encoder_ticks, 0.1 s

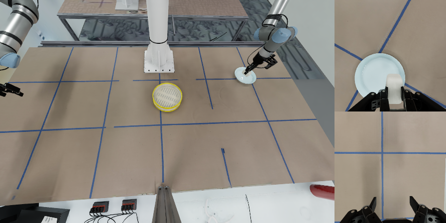R joints 90 -96 95 -90 132 0, 436 -849 185, -4 -4 -100, -1 -100 4, 87. L joints -41 -52 -106 -151 -117 -89, 217 712 91, 0 0 -100, 48 -88 0, 30. Camera 856 -10 810, -41 6 -91, 6 100 4
3067,951,3127,1023,3546,2053,87,1586,1453,838,333,716,1037,30

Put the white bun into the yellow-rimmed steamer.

3067,951,3127,1023,3546,2053,87,1598,1436,698,487,723,1026,0
